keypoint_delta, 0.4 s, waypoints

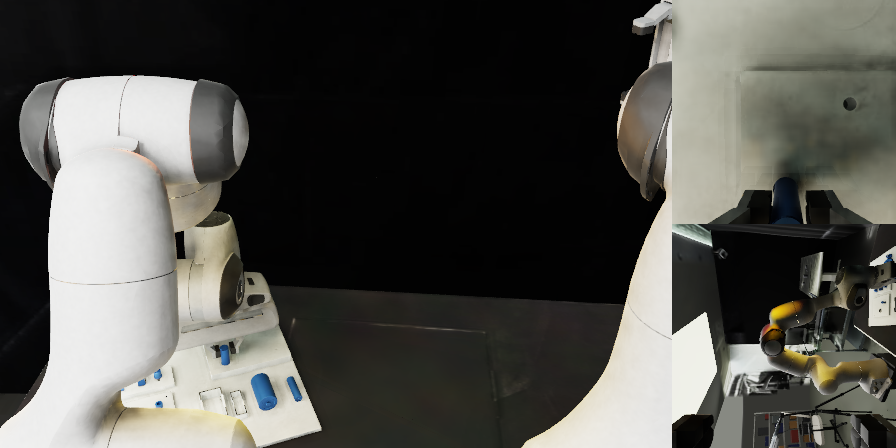R 370 265 775, -92 10 -37, 10 99 4, 78. L -202 831 867, 0 100 0, 94 0 34, 19. Camera 880, 0 54 84, 100 0 0

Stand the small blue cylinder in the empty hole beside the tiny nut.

R500500500 L499499497488501497513501505
